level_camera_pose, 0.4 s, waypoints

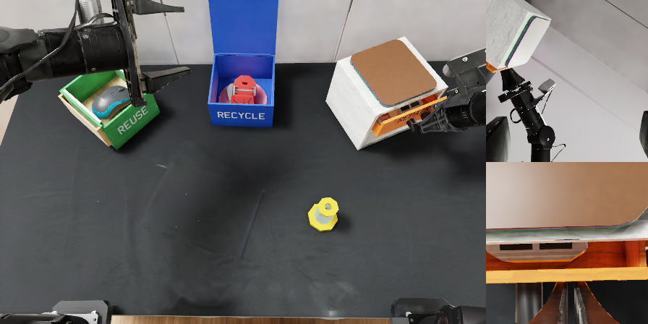R 348 603 393, -20 87 45, 92 1 39, 4. L -109 387 390, 86 30 41, -2 -79 61, 78. Camera 718, -3 90 44, 100 3 0
R587651348480587545592501539004 L473597347586530541498421561078

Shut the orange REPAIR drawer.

R586650353481586547592500538003 L473597348586530541498421561079
